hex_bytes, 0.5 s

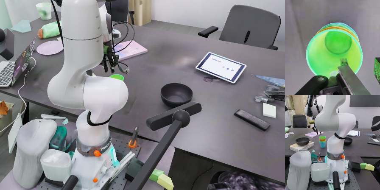R -170 716 1151, 12 99 -5, -90 13 42, 35. Camera 899, 0 61 80, 100 0 0

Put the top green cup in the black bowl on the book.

80782D9108008008009A6
